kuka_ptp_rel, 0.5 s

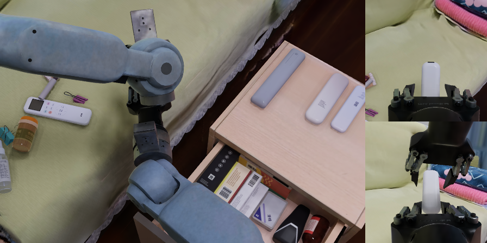R joints -21 80 -50 69 40 10 42, 637 143 123, 92 37 -10, 38 -92 10, 37. L joints 146 69 -88 -83 -145 -20 -66, 669 159 155, 64 33 -70, 45 -89 0, 61. Camera 68 -113 958, 48 15 -87, 29 -96 0

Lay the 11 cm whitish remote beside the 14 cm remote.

R: PTP_REL {A1 -0.95, A2 -1.75, A3 -0.29, A4 1.43, A5 -0.32, A6 0.80, A7 0.27}
R: GRIP(0.0)
L: PTP_REL {A1 -4.55, A2 -3.30, A3 0.47, A4 -8.57, A5 0.16, A6 2.80, A7 -1.48}
L: GRIP(61.6)
